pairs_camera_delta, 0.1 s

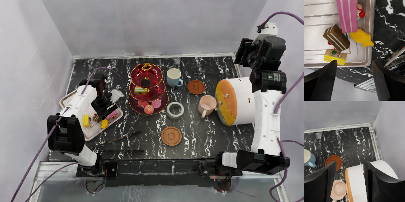R 380 -194 746, 13 -65 74, 99 10 -9, 48. L -265 67 963, 6 45 89, 61 69 -38, 59. Camera 965, -3 -50 -86

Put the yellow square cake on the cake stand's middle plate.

R: position x=+0 y=+0 z=+0 rotation rx=-0.1 ry=-0.1 rz=-0.1 grip=-1 | L: position x=-40 y=-1 z=+0 rotation rx=-10.6 ry=-11.1 rz=-22.5 grip=-1
